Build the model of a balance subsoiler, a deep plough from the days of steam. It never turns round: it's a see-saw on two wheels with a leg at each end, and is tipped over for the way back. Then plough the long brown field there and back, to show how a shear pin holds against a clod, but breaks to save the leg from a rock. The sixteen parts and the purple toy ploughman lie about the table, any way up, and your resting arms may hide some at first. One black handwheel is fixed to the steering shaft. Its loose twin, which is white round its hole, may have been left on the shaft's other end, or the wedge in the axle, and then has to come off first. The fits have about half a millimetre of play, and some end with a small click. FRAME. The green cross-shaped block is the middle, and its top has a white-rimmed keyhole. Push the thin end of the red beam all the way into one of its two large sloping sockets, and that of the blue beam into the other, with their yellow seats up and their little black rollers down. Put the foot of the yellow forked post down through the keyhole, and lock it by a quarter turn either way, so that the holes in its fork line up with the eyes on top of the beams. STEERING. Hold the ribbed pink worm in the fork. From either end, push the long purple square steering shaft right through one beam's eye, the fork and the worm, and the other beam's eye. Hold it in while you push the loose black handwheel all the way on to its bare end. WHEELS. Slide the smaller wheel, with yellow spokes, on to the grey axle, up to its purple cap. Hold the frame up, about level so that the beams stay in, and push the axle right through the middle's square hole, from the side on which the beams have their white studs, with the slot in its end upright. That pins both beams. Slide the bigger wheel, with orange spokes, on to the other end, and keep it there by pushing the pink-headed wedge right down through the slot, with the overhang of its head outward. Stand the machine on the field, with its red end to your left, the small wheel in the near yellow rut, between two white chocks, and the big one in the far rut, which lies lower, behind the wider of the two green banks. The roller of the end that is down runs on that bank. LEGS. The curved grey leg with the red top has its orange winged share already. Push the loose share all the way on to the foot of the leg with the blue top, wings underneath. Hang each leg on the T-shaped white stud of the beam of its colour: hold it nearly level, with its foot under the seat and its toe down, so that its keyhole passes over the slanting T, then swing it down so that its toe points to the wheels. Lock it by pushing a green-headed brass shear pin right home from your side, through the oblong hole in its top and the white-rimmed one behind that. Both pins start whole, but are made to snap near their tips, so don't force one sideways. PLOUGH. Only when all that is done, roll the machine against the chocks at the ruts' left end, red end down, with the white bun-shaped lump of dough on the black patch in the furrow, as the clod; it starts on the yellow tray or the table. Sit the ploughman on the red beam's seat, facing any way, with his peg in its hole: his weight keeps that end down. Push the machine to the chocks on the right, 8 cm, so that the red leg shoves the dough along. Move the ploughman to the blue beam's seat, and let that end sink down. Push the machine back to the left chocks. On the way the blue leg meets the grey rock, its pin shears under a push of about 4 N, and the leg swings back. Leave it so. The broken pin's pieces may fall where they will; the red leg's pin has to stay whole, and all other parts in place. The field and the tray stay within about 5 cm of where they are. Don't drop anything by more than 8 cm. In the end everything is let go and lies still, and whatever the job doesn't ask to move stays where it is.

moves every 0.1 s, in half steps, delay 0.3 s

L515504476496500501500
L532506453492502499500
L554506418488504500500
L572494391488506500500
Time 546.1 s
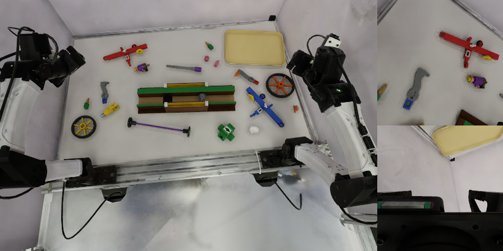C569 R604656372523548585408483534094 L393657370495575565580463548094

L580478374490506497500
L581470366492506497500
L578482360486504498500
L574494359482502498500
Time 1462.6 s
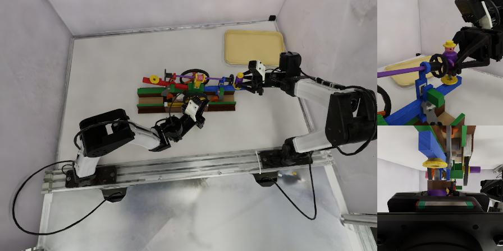C569 R546683369407531518482502402039 L518681345571495571571501429000

R502504502
R500504500
R500504500
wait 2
R501500506502502500500
R501496510506502501500
R503502508502502502500
R503506504500502502500
R504512497496502501500
R503514494494502501500
R503514492494502501500
R503516492494502503500
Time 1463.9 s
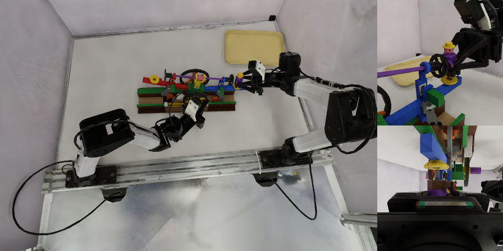C569 R546684369407531518482502402039 L518680345571495571571501429000

R503518492494502503500
R503520494497502504500
R503518494497502506500
R503518492497500506500
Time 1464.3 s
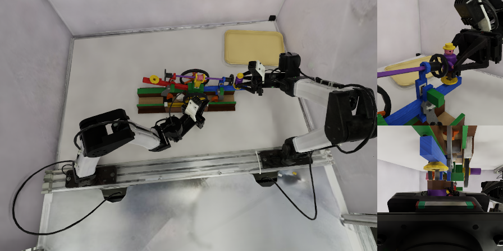C569 R546684369407531518482502402039 L518680345571495571571501429000

R503516492497500506500
R501512492497500506500
R499512490497498506500
R499508496499498504500
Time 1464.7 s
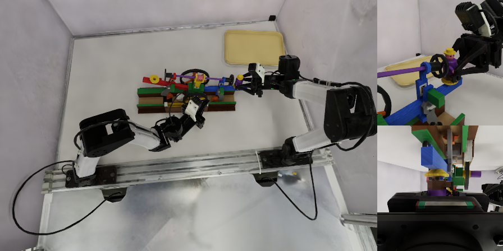C569 R546687369406530519481502402039 L518680345571495571571501429000

R500502502503498504500
R500500502
hold
hold
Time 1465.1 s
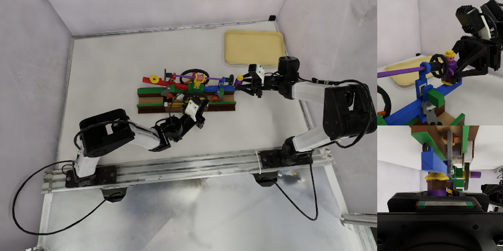C569 R546688369406528518482502402039 L518680345571495571571501429000

hold
hold
R500500500500500500521
R500500500500500500521
R500500500500500500517
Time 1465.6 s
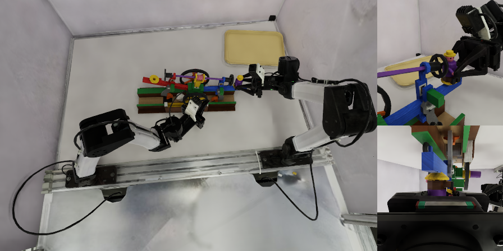C569 R546688369406528518482503402039 L518680345571495571571500429000

R502504500
R502506500
R502508500496504497500
R502508500496504497500
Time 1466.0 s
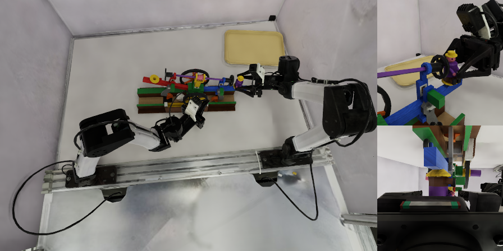C569 R546687369405526517483504402059 L518680345571495571571500429000

R502506500496502497500
R502506500
R502506500
R502502502
hold
R501498504
